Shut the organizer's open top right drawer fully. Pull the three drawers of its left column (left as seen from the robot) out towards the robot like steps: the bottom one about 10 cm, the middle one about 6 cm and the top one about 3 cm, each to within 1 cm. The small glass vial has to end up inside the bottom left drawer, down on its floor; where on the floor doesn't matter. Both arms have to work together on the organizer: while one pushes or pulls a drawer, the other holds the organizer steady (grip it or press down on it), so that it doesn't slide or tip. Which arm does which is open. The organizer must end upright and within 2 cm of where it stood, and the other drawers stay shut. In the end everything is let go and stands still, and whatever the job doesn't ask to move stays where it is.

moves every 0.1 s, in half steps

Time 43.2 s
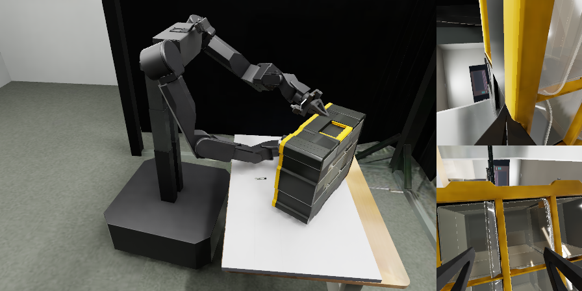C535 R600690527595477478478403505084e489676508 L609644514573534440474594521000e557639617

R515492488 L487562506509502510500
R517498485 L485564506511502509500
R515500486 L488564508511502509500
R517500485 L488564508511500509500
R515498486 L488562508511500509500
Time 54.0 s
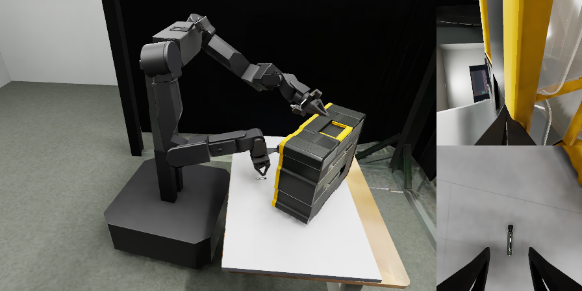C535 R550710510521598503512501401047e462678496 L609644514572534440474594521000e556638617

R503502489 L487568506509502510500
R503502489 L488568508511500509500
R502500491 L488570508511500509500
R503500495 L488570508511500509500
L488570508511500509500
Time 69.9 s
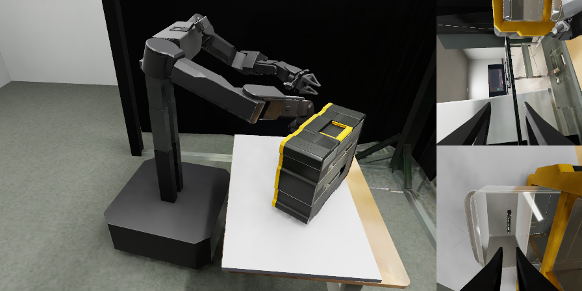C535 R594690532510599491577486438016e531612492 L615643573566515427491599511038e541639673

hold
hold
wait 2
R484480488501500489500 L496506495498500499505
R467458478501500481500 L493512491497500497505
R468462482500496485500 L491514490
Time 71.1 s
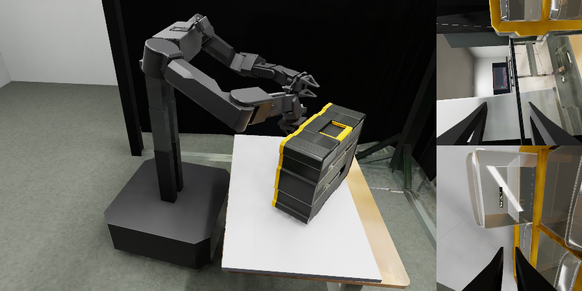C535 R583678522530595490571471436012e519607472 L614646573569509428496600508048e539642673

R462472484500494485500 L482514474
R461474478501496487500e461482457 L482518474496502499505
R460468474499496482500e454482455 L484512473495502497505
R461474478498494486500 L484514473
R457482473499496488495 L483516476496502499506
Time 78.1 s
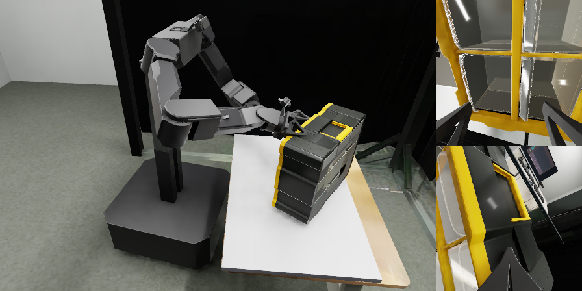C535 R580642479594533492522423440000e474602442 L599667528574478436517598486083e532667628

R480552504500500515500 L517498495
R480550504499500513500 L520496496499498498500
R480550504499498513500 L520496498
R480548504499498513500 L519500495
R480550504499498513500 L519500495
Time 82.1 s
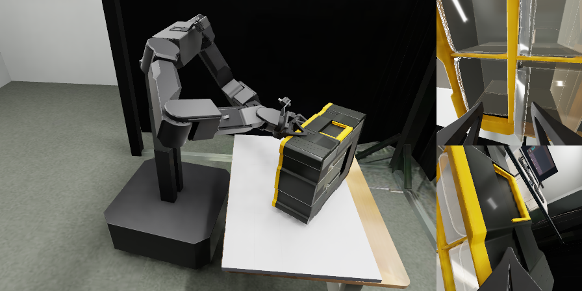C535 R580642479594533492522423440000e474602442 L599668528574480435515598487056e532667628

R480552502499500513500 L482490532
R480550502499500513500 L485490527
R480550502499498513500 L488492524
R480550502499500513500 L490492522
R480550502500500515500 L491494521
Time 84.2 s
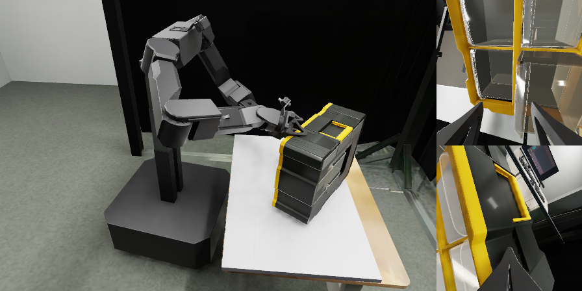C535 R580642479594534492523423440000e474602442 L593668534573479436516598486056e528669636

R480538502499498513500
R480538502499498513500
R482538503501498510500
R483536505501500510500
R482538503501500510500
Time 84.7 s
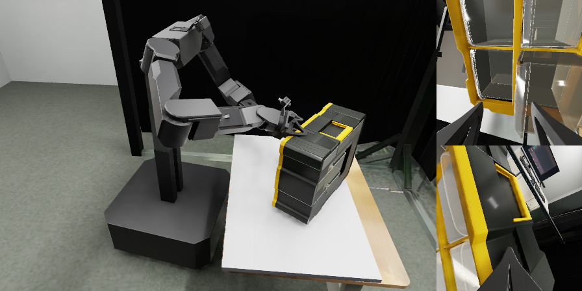C535 R580642479594534492523423440000e474602442 L593668534573479436516598486056e528669636

R480540502501500510500 L498504501500500500517
R480540502501500510500 L495506504500500500517
R480542502501498510500 L491514507502500499526
R482542501501498510500 L490522509504498501518
R482544501501500512500 L483524519504498501520
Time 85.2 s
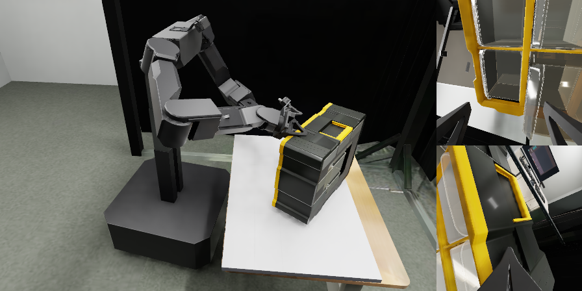C535 R580642479594534492523423440000e474602442 L592664535573475436519597484088e528669637

R482544501499500513500 L472530525505500503512
R482544501501500510500 L465524531505500505507
R482544501501500510500 L465508529505500503500
R482546501499500513500 L467480522504500501496
R482546501499500513500 L473466516
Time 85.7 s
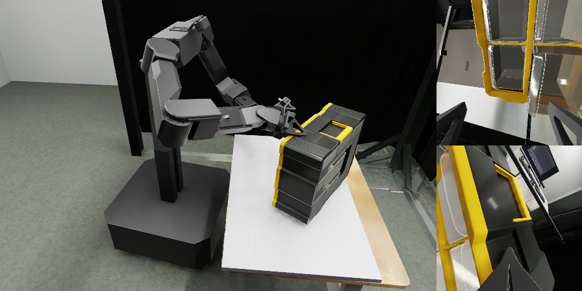C535 R580642479594534492523423440000e474602442 L585662541574477437518597486094e525670644

R482546501499500513500 L488446501500502500492
R482544501499500513500 L506436492500502500495
R482544501499500513500 L528438480501500502495
R482542501499498511500 L543430469
R482540501499498511500 L546454464
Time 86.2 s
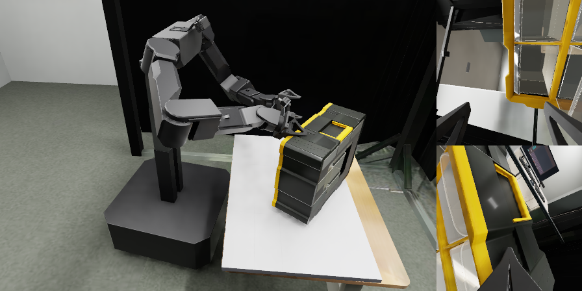C535 R580642479594534492523423440000e474602442 L589646539574477436519597486086e531666643

R482540501499500513500 L536478459
R482540501499500513500 L533504464
R482540501501500510500 L531518477505498505500
R482540501501498510500 L528518480505498505500
R482540501501498510500 L525518478
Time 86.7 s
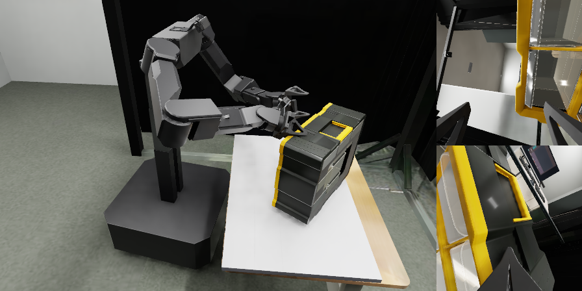C535 R580642479594534492523423440000e474602442 L595641533573476436519597485086e536663637

R481542499499500513500 L523518477
R482544501499500513500 L521520479
R482544501501500510500 L520520482
R482544501501500510500 L520518482
R482544501499500513500 L520516482
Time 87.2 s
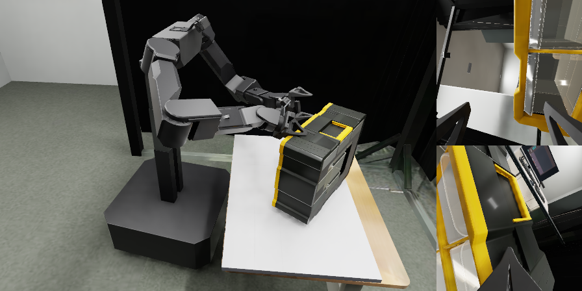C535 R580642479594534492523423440000e474602442 L597641531573476436519597486086e537662634

R482546501499500513500 L517516485
R482544501499500513500 L511520488
R482544501499498513500 L508520492
R482542501499498513500 L506520490
R482542501499500511500 L506520490
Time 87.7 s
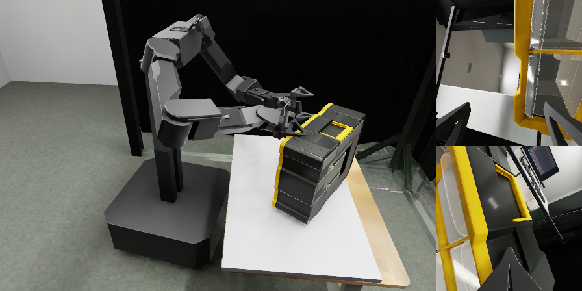C535 R580642479594534492523423440000e474602442 L599641530574476437519597486086e538662633

R481540499501500510500 L506520490
R482542501501500510500 L505516495
R482542501499500513500 L503510497
R482544501499500513500 L501506498
R482544501501500510500 L499502496
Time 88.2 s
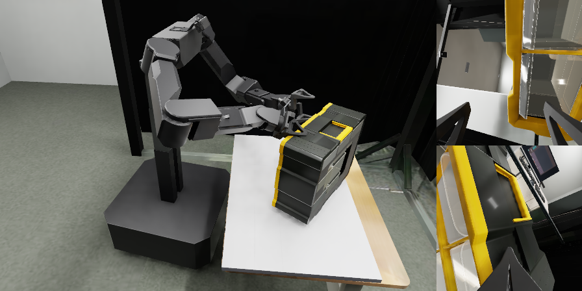C535 R580642479594534492523423440000e474602442 L600643529574478437517598487086e538662632

R482542501501500510500
R482542501499498513500
R482544501499498513500 L508502492
R481542499499500511500 L513502486
R481542499501500510500 L517502485
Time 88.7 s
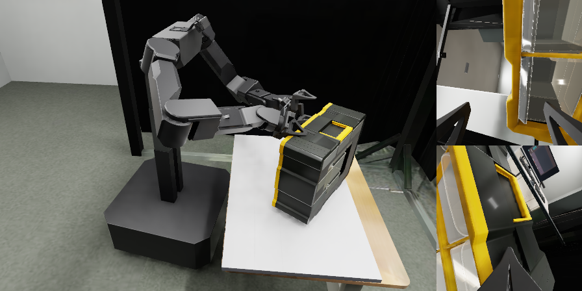C535 R580642479594534492523423440000e474602442 L601643527574478436517598487086e539662630

R482542501501500510500 L512502490
R481544499499500513500 L510504493
R481544499499500513500 L510504491
R481544499501500512500 L512502490
R481544499501500510500 L510500493
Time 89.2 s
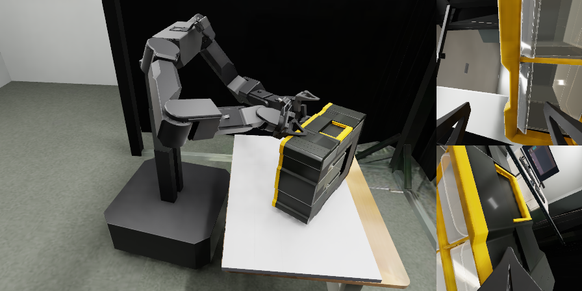C535 R580642479594534492523423440000e474602442 L603643525574478436517598487086e540661628

R481544499499500511500 L510502497
R481544499499500513500 L506502498
R482544501499500513500 L504502499
R482544501499500513500
R482542501499500513500
R482540501499500513500
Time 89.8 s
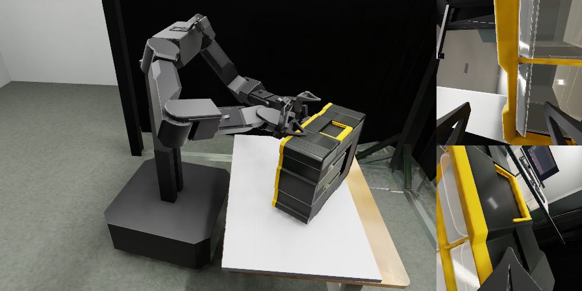C535 R580642479594534492523423440000e474602442 L604643524574478436517598487086e540660627

R482540501499500511500
R482538501501498510500
R482538501501498510500
R481540499499500511500
R482540501499500513500 L504494499498500499484
R482542501501500510500 L506484498498502499484
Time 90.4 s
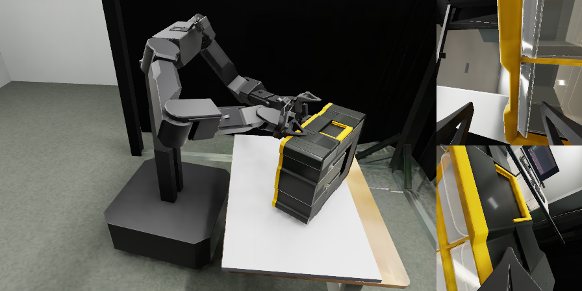C535 R580642479594534492523423440000e474602442 L604643524574478437518597486079e540660627

R482540501501500510500 L506476498500500500476
R482542501499500511500 L506474498500500500485
R482544501499500513500 L502472499497500497492
R482544501499500513500 L501464502494500493500
R482544501501500510500 L501466502494500493500
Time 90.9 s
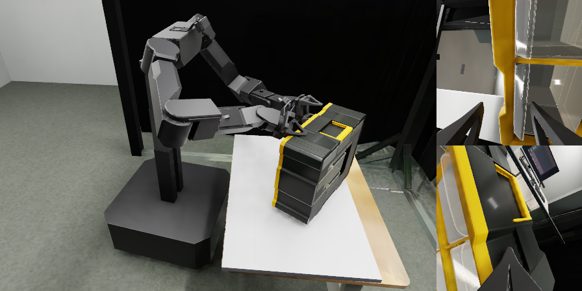C535 R580642479594534492523423440000e474602442 L605644524574482436515598489055e541659626

R482542501501500510500 L501466502494500493500
R482544501499500513500 L493472506495500495500
R482544501499498513500 L487478512495500495500
R482544501499498511500 L478480519495500495500
R481542499499500513500 L473484522495502495500
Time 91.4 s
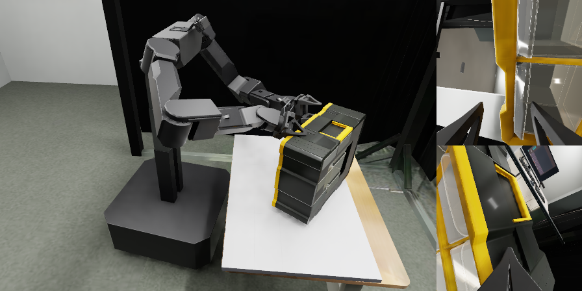C535 R580642479594534492523423440000e474602442 L604644525575481437514598488055e540660627

R481544499499500513500 L472484520496504493500
R481544499499500513500 L476486519496502495500
R481542499499500511500 L480488516496502495500
R481542499499500511500 L479490512496502495500
R482542501499500513500 L479492514
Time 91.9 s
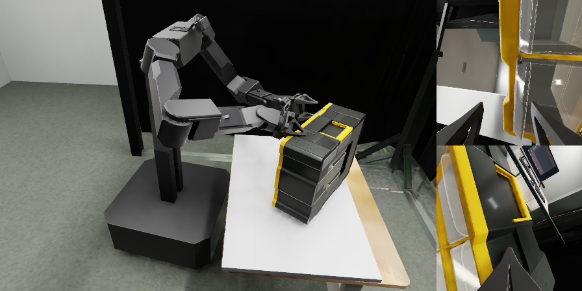C535 R580642479594534492523423440000e474602442 L602644527575480437515598486055e539662630

R481542499499500513500 L475494515
R482540501499500511500 L479494514
R482540501499500511500 L484494509
R482540501499498511500 L487494506
R482540501501498510500 L487494506
R482540501501500510500 L487494506
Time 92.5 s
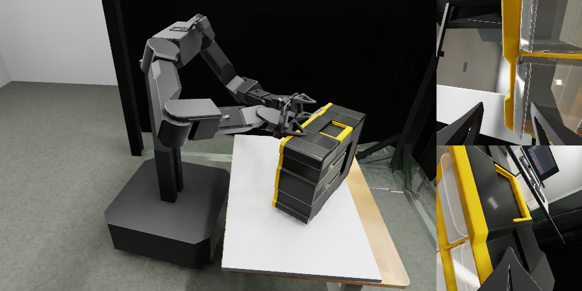C535 R580642479594534492523423440000e474602442 L600644528574479437516598486055e538662631

R481542499499500513500 L500500500500500500500
R482542501499500511500 L500500500
R482542501501500510500
R482544501499500513500
R482544501499500513500
R482544501499498511500
R482544501499498511500
R481544499499500513500
R481546499499500513500
R481546499499500513500
R481546499499500511500
R481546499499500511500
R481542499499500513500 L498502501499500498516
R482540501501500512500 L495504504501500498516
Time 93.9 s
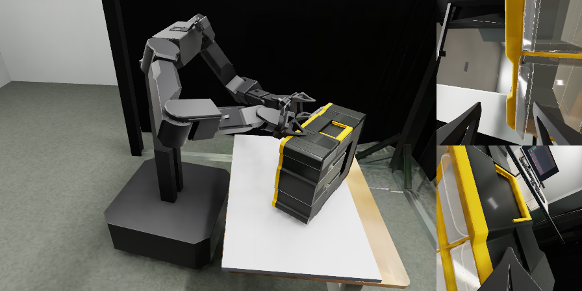C535 R580642479594534492523423440000e474602442 L600643529574478437516598485065e538662632

R482526501499500513500 L491510505502502499526
R482512501499500513500 L490518507504502499518
R478492502500498508514 L484526517504500501520
R477472508501498504506 L478534527507498502512
R461456509501498502506 L472530539507500504510
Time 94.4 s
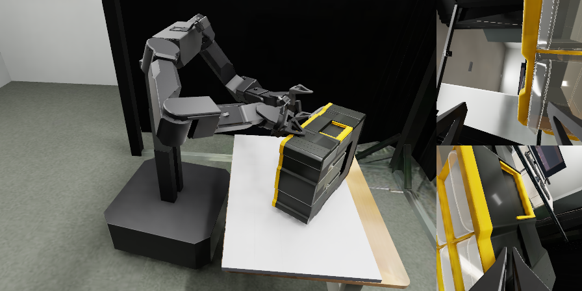C535 R577642480591540492528425440006e473600441 L597639531573475437519597484095e537662635

R453444511 L470534550508500506505
R437444512501498498511 L481530566508500508500
R428450516501498498510 L489528572509500510500
R443466518501498498506 L498520559506498507500
R443468518501498498514 L506518559507498509500
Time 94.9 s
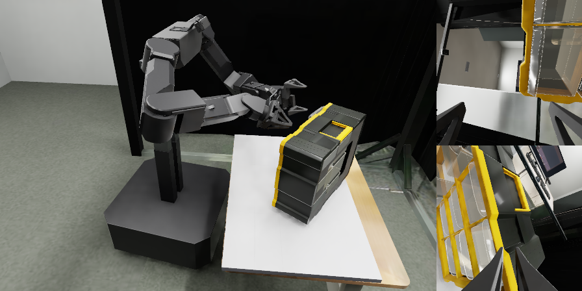C535 R565636482591541493529425440014e463596439 L594640544574479436517598488098e534662648

R436472518499498498513 L510524559510500512500
R430472516499498498508 L516522572511498509500
R452482514e458498497 L512526551508496506500
R463486515501498498513e466502499 L506526536506498507500
R461490511501498498513 L505530532507500509500
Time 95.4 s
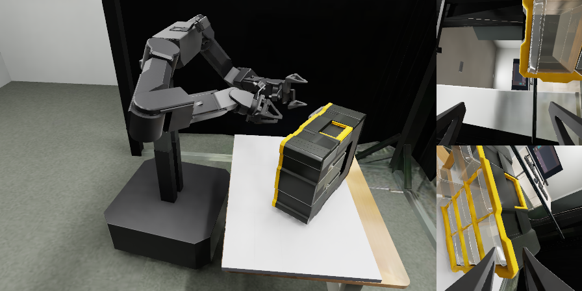C535 R555631485591540493528425440035e455595438 L597639554575485435512599491098e534658657

R457492508500498500508 L509526541508498508500
R462490506 L511528539508496508500
R469494509 L506526527506498507500
R473494508 L505526524504500507500
R473496506 L505530526506498507500
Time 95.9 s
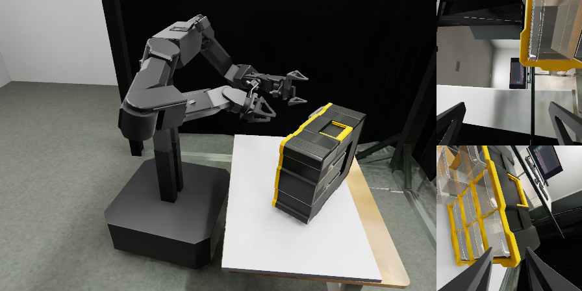C535 R550630486592540494528425440039e451593438 L598638560575488435509599493098e533656662

R472496504 L506530527506498507500
R473496506 L505530526506498507500
R476498505 L504530522506498507500
R481498505 L502530516506498507500
R484500502 L501530510504498505500
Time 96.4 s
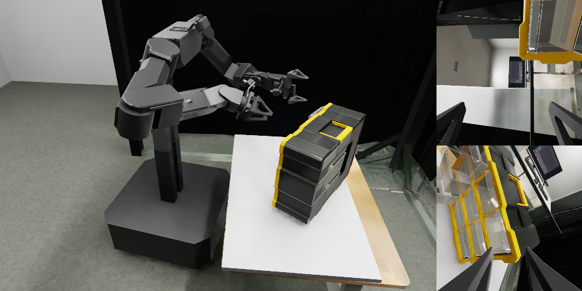C535 R547629487592539494528425440039e448593438 L599638563575490435508600495098e533655665

R486500502 L501528510504498505500
R488500501 L501532510504498505500
R488500501 L501530510504498505500
R488500501 L503526510504498505500
R490500501 L504516507
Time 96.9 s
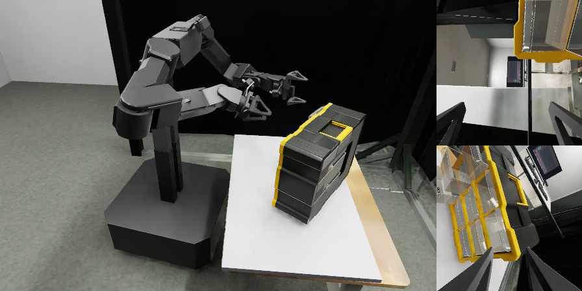C535 R546629487592539494528425440039e447592438 L599640564576492435507600495098e532655665

R494500502 L503510503
L502508501
L502506501
L502506501
L502504501
L502504501
L502504501
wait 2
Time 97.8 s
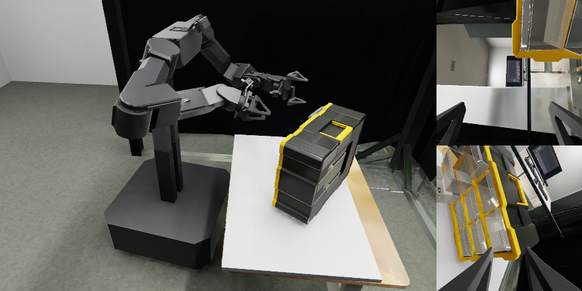C535 R546629487592539494528425440039e447592438 L599641564576493435506600496098e532655666

hold
hold
hold
hold
hold
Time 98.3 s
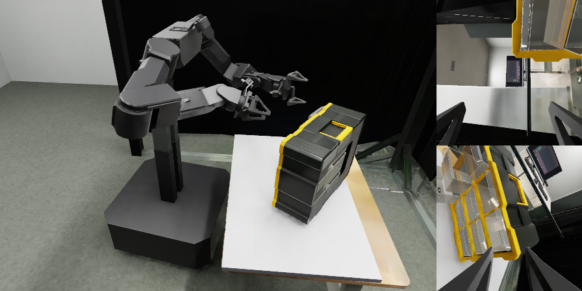C535 R546629487592539494528425440039e447592438 L599641564576493435506600496098e532655666

hold
hold
hold
hold
hold
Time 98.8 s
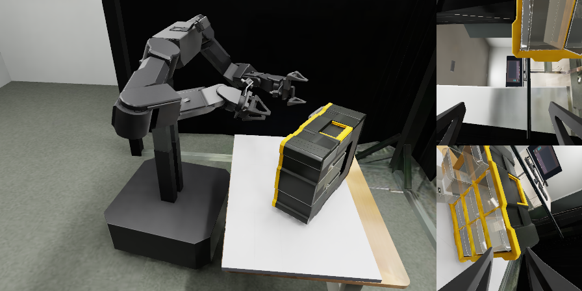C535 R546629487592539494528425440039e447592438 L599641564576493435506600496098e532655666

done
